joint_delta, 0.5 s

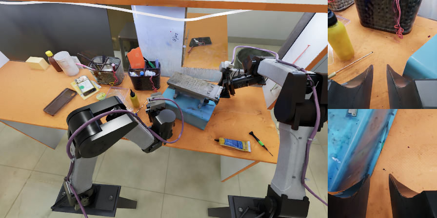R joints -1 139 113 -62 -63 -82, 470 -178 51, 3 89 -45, 99 -7 -8, 29. L joints -49 122 46 64 -72 -12, 383 115 50, 92 40 -7, 40 -92 0, 20. Camera -21 8 624, 56 8 -83, 8 -100 -4

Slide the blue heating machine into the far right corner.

R512456418525485525499 L507507534485530493500
